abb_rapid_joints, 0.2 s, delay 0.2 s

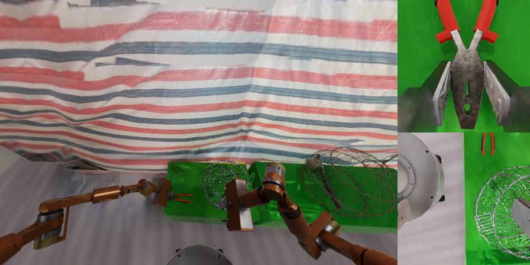R joints 143 -88 -111 -119 32 121 -27, 396 -105 377, 2 30 -95, 100 -7 0, 78. L joints 36 72 -21 -61 -65 33 51, 526 187 19, -4 -47 -88, -100 7 1, 22. Base. Camera 295 -2 998, 65 1 -76, 0 -100 0
T_ROB_R: MoveAbsJ [143.4,-88.3,-110.9,-119.3,32.0,121.5,-27.1], vmax, fine, tool0;
T_ROB_R: g_MoveTo 77.9;
T_ROB_L: MoveAbsJ [35.5,72.0,-20.8,-61.2,-64.9,33.5,51.1], vmax, fine, tool0;
T_ROB_L: g_MoveTo 21.6;
Set_base [0.0,0.0,0.0];

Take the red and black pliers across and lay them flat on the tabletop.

T_ROB_R: g_MoveTo 76.8;
T_ROB_L: MoveAbsJ [35.4,72.4,-20.8,-60.3,-65.9,33.2,52.2], vmax, fine, tool0;
T_ROB_L: g_MoveTo 7.1;
Set_base [0.0,0.0,0.1];
